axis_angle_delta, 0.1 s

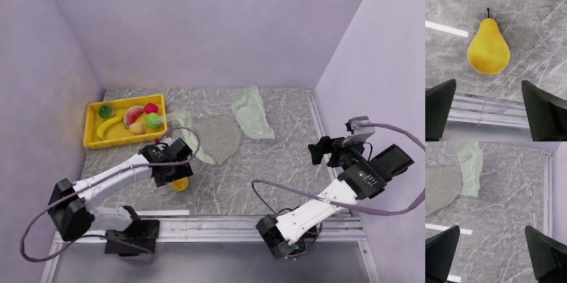R 187 -349 345, 94 16 -31, 17 -99 2, 84. L 173 139 115, 37 0 -93, 31 -94 12, 86. Camera -177 8 952, 52 -1 -85, -1 -100 1

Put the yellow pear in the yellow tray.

right position: 0.0 0.0 0.0; gripper: 8.5
left position: -0.4 -0.2 -0.8; rotation: 0.62 -0.65 0.44 2.2; gripper: 8.6
